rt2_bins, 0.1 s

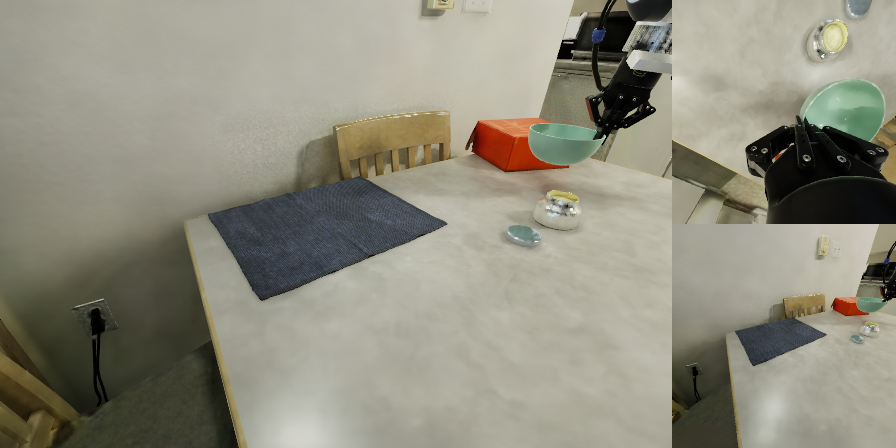R 618 -247 145, 10 11 -99, 70 70 14, 4. Camera 259 627 360, 76 -40 -51, -48 -88 -1

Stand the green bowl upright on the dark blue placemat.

0 134 149 128 128 128 128 254
